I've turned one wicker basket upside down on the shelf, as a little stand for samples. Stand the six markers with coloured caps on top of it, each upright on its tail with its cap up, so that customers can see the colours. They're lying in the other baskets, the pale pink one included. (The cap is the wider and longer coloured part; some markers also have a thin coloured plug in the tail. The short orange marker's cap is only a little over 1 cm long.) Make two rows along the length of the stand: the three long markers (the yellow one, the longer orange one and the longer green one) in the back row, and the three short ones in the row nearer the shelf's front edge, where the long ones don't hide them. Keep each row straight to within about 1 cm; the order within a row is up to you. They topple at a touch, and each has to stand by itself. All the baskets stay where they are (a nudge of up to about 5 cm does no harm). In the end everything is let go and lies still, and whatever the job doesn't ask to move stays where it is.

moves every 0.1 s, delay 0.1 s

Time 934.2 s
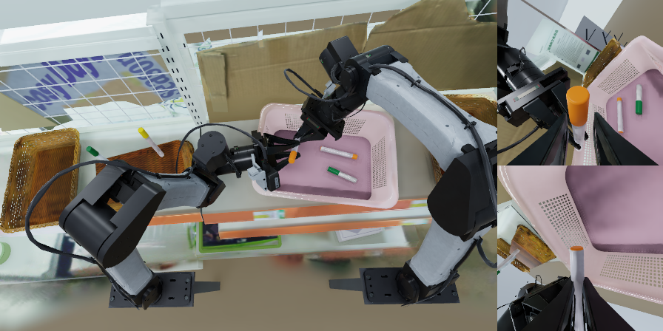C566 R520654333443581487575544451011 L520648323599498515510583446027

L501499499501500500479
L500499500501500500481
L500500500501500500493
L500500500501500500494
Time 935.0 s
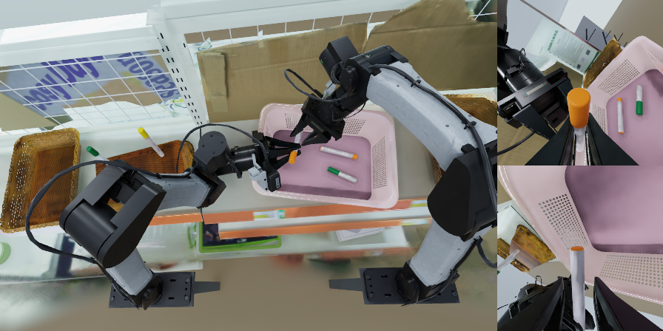C566 R520654333444582487575544451033 L520648323599498515510584446013

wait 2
R503495500 L493499499
R507490501 L487499498
R517482502501499500500 L476495495497496500490
R523473505504498500500 L465490492495494500490
R530475508510495499500 L459481493492489499490
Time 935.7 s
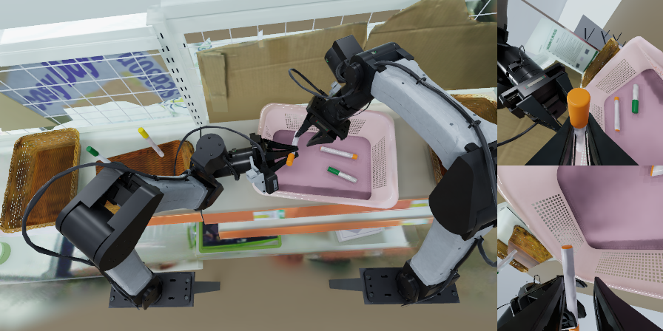C566 R524653332445582485575542449033 L517648321599499517510583445013

R535482507515493498500 L458478494488486499490
R539488504517490496500 L458479494486484498490
R542493500517489495500 L457479497486482497490
R543500497515488493500 L456482499485481497490
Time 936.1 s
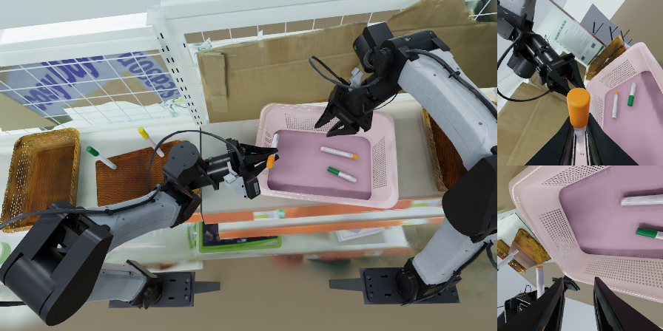C566 R535649335446584493578546457033 L506640317596501528517578439013

R543504496513487492500 L455484500484480497490
R543504496513486491500 L454485501484479496490
R543503496513486491500 L454486502485479495490
R544503496513485491500 L454489503485478494490
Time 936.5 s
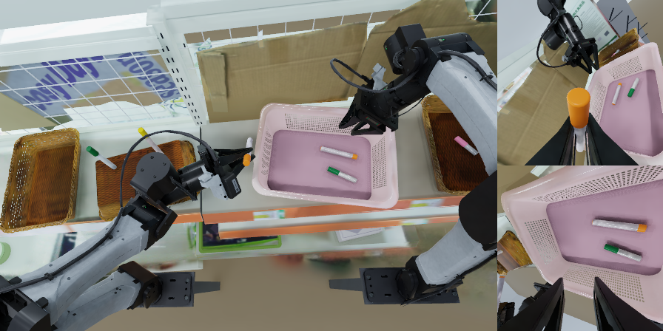C566 R550651336452588499584546471033 L493633315589505546530568433013

R544502496512485491500 L454492504484478494490
R543503496511485490500 L453494505484477493490
R542503496510484490500 L453494507485477492490
R542503495509484490500 L453493508486477492490
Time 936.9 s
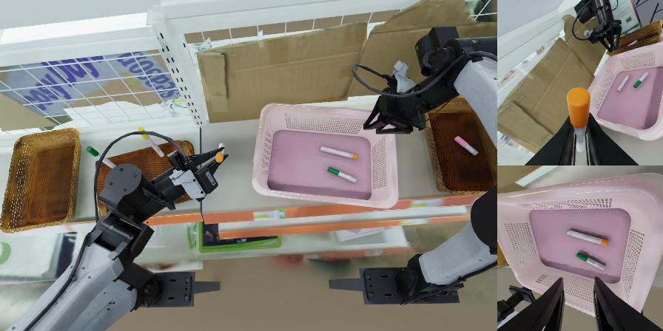C566 R564652336459591505590541486033 L479630314577511563548556432013

R543503495508484489500 L453492509487477491490
R543503494507484489500 L453488510489477490490
R542503494507484489500 L454483511491477489490
R542504495506484489500 L454483511491477489490
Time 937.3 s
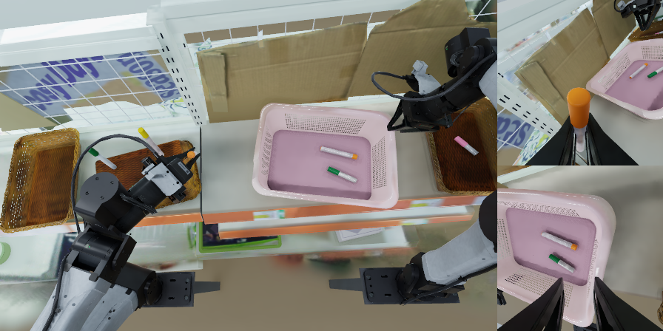C566 R581654337468594508595532502033 L462630315558517579569542440013

R542504495505483489500 L454487512491477489490
R542505495503483490500 L455490512492477488490
R543506497503483490500 L455491512493478488490
R543506499502483490500 L456494513493478488490
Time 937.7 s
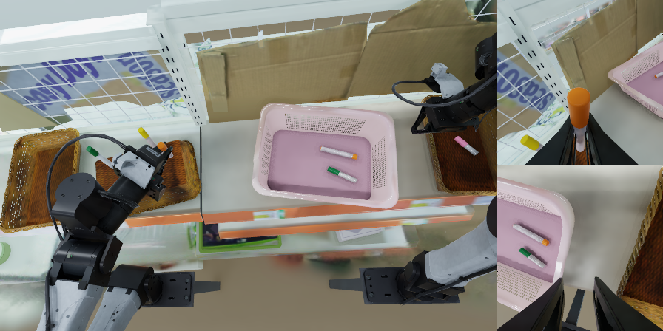C566 R593656335475596510596523514033 L449629318542522588583530453013

R544505501501483490500 L456495514494478489490
R544504503501483490500 L458499515494478489490
R544505502500483490500 L457502516493478489490
R544505501499483491500 L457504517494478489490
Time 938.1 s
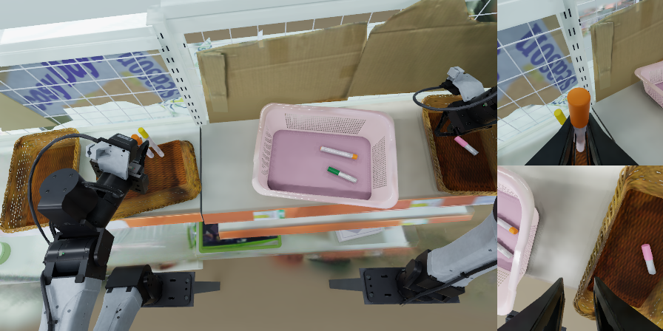C566 R609658336484598509595513530033 L434631323521527594595517474013

R544505501498483491500 L457504518495478489490
R545505501498483491500 L458505518496478489490
R544506501497482491500 L458505518497478489490
R544506500496482492500 L463511516499480491490
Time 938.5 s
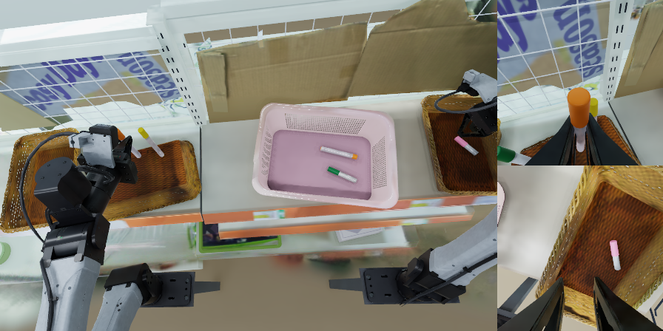C566 R622659336490599507591506541033 L423636328505533594599508492013

R544507500496483493500 L468517513500483492490
R530505500497487495500 L479516506499488494490
R524509500497489496500 L486526500497492495490
R521512501497490496500 L491526498498495497490
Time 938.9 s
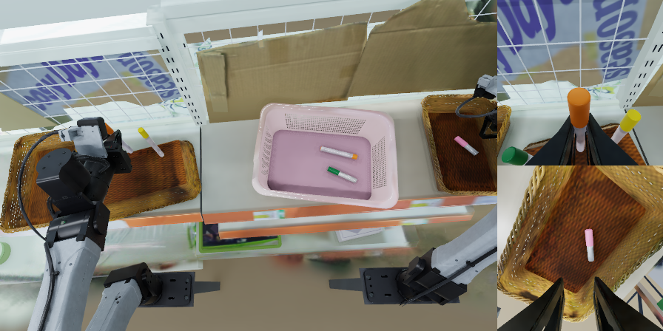C566 R634662336496600503585502553033 L415639333494533594600503506013

R522515502497491497500 L493528497497496497490
R517517501497494498500 L494526496497497497490
R511515503499496498500 L494520496498497497490
R506513503499497498500 L494517496498497498490
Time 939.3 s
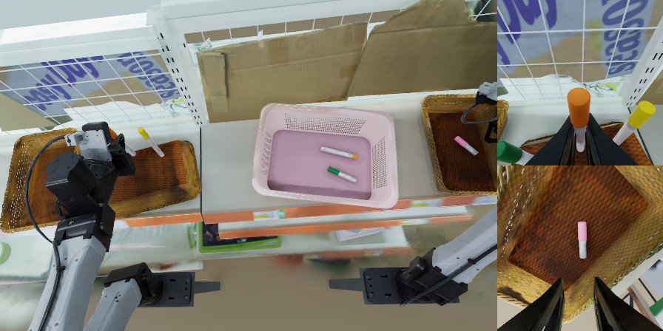C566 R639666336498600501581501559033 L414644333492533594600502508013

R502515500498498500500 L495516497498497498490
R500516498497499501500 L495515497498497498490
R499516498497499501500 L496514496498498498490
R499517498497499501500 L496512496498498498490
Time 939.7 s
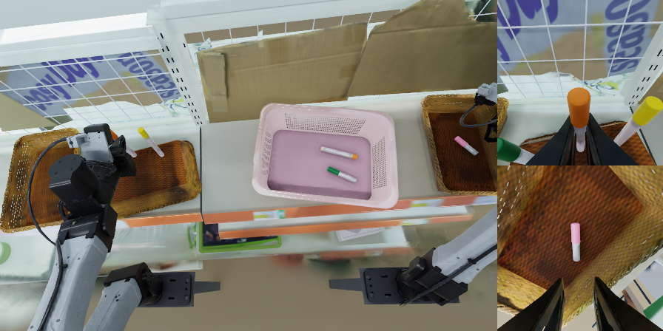C566 R641668337500600502580499560033 L414646333491534594600502508013

R499517497497499501500 L496510497498498498490
R499514497497500502500 L496510497498498498490
R499511497497500502500 L496510497499498498490
R499510498497500501500 L497508497
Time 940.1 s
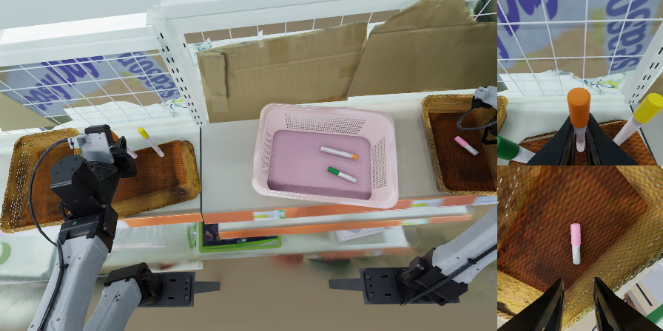C566 R641670337500600502580499561033 L414647332491534594600501509013

R499510498497500501500 L498505498
R499510498497500501500 L499502499
R499509498497500502500
R499508499
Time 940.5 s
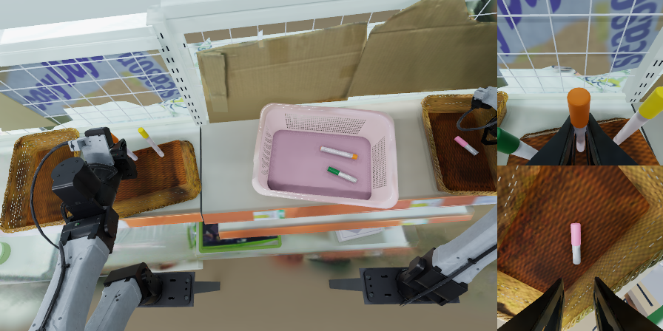C566 R641671337500600501580500561033 L413649332491535593599500510013

R499505499
hold
hold
hold
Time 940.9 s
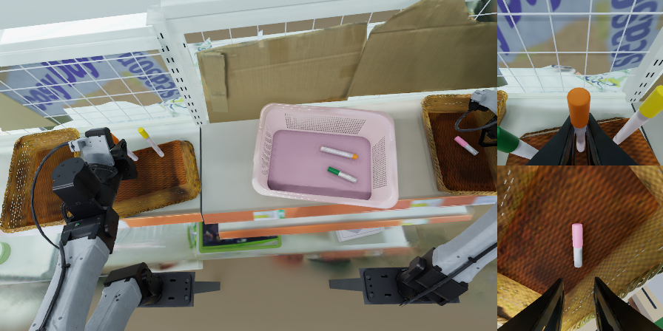C566 R641673336499600499580502561033 L413649332490535593599500510013

R500498501
R500498501
R500498501
R500498501
R500498501
R500498501
R501498501
R501498501
R501498502
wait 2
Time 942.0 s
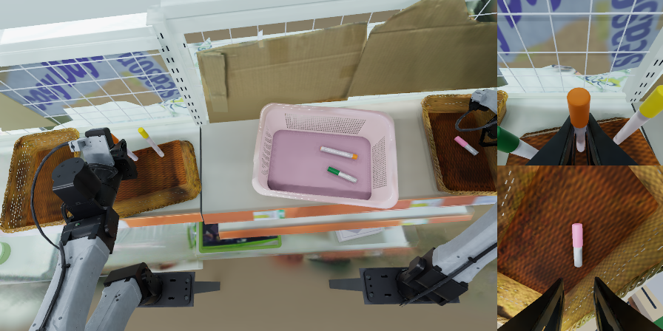C566 R641673336499600500580501561033 L413649332490535593599500510013

hold
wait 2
R499510500 L500503501
R499519500 L500508501
R497528498 L500512501
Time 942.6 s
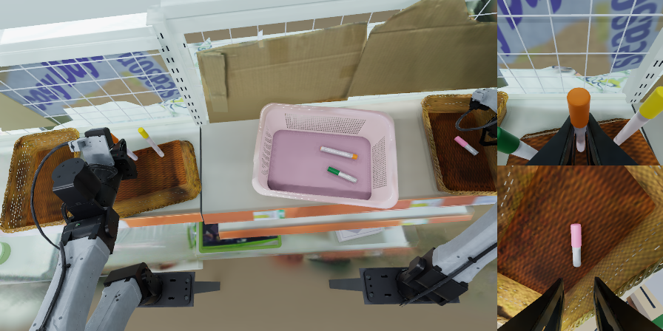C566 R641673337499600501580500561033 L413649332490534594599500510013

R494535494 L501517501498500501490
R494535493497500502500 L501514501
R494533493497500502500 L501512500
R495526494 L502507500
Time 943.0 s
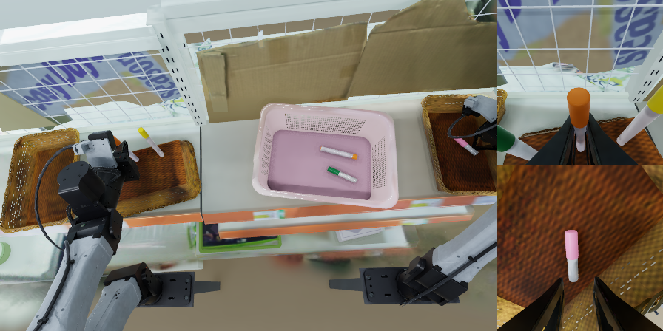C566 R641681337500600501580499561033 L412652332489533594599500511013

R495520494 L502505501
R496514495 L502504501
R496511495 L502504501
R496510495499500501495 L503503501
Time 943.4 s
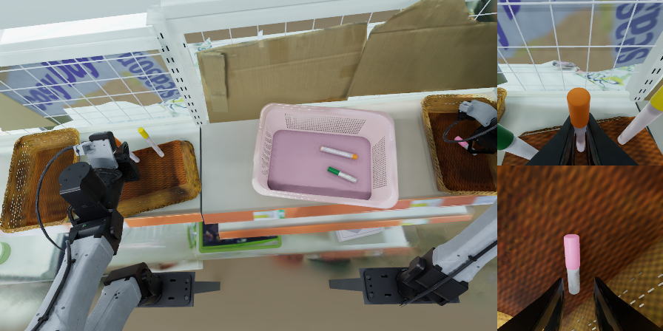C566 R641685337499600501580500561033 L412653332489534594599500511013

R496509495499500501495 L503504501
R495509494498500501495 L502503501499501500532
R495507495 L502502500499501500532
R497505496 L502501500499501500520
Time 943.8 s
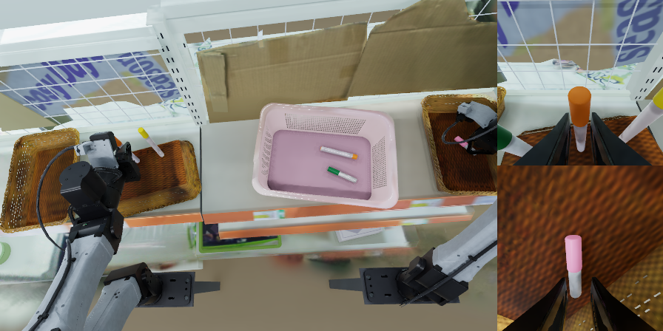C566 R641686337499600500580501561026 L412653332489534593599500512033

R499503498
R500501499500500500479 L501498494
R499501500500500500479 L502496488
R500500500500500500493 L503490478
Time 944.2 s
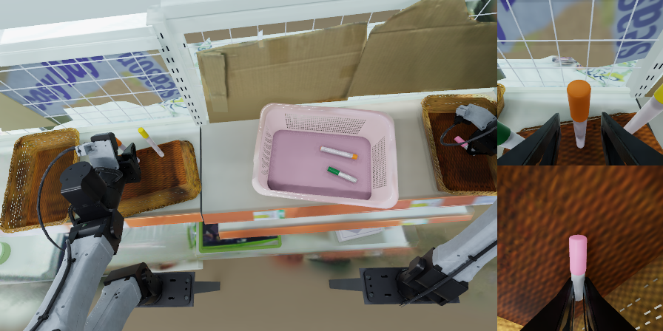C566 R640687336499600499580501561012 L413654331489537592599500511043

R500500500500500500494 L505487470
R500494500500500500494 L515488472502506498500
R500488500500500500494 L524488478503510496500
R500474500 L534492489503514493500
